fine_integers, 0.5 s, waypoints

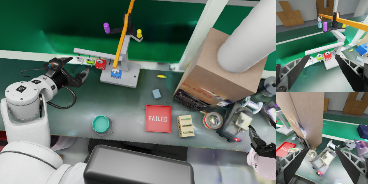R 259 -411 254, 77 29 -57, 37 -93 2, 82. L 362 294 255, 80 -22 -56, -29 -96 -4, 82. Camera 107 6 907, 27 5 -96, 20 -98 0
25927,-41115,25355,-26046,-5130,-13639,8220,36188,29392,25508,26558,-4192,14135,8220

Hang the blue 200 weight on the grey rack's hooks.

25927,-41115,25355,-26046,-5130,-13639,8220,37215,26221,26477,25732,-6782,16412,8220
